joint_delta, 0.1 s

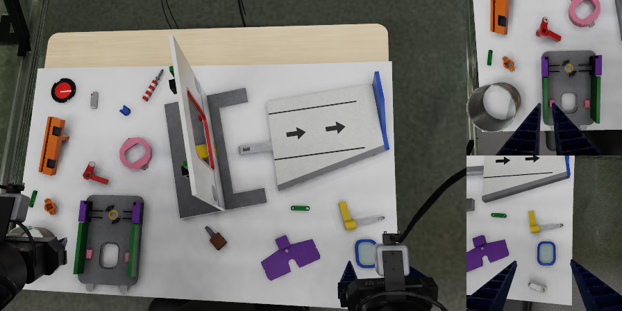R joints 52 -49 7 -127 -17 24 -69, 130 -346 94, 55 6 -83, 10 -100 -1, 78. L joints 34 25 -22 -144 -1 78 66, 153 219 115, 34 0 -94, 0 -100 0, 18. Camera 155 -203 856, 21 13 -97, 3 -99 -13

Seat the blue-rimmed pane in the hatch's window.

R498502503506499502501499
